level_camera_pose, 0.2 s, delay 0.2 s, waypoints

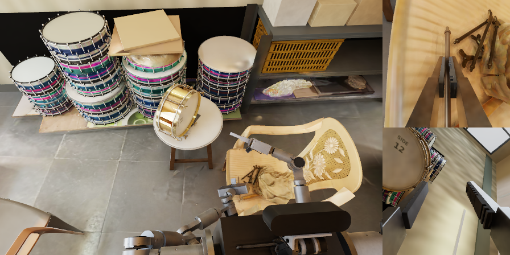R 206 861 578, -88 0 48, -29 -80 -53, 43. L 298 1284 495, 40 75 53, 89 -45 -2, 5. Camera 1328, 1 81 58, 100 -1 0
R552715395412500548471420447043 L574821374540575553589455498005

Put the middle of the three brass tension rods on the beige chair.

R552715395412500548471419448043 L575822375541575552589454497000
